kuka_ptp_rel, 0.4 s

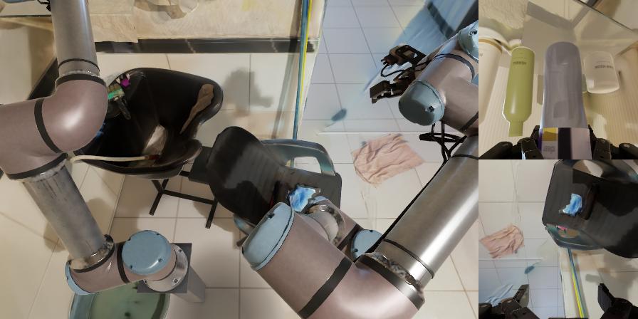R joints 45 -125 111 -93 -71 -41, 373 -368 1119, 45 2 -90, 1 100 2, 88. L joints 105 -63 43 -135 -79 -4, 762 705 1373, 81 41 -41, -45 89 0, 56. Camera -189 37 1689, 54 2 -84, 1 -100 -2

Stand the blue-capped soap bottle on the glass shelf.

L: PTP_REL {A1 0.35, A2 1.35, A3 0.32, A4 -1.65, A5 -0.32, A6 0.15}
L: GRIP(15.6)
